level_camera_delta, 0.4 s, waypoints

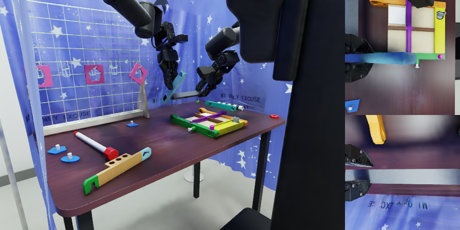R 139 167 1028, -40 70 59, -44 -71 56, 26. L 0 115 865, 16 97 -19, -78 0 -62, 16. Camera 281, 0 27 96, 100 1 0

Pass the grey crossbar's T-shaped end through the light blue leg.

R500500500500500500474 L522500516500500500484
